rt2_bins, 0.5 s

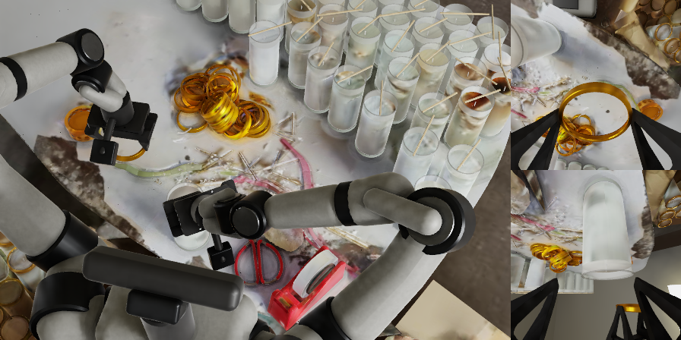R 320 79 181, 53 38 -76, -57 82 1, 89. L 402 243 221, 1 0 -100, -4 100 0, 78. Camera -267 -163 1260, 53 12 -84, 22 -98 0

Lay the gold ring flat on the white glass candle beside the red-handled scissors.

0 140 87 153 117 141 116 0 109 88 128 128 129 128 150
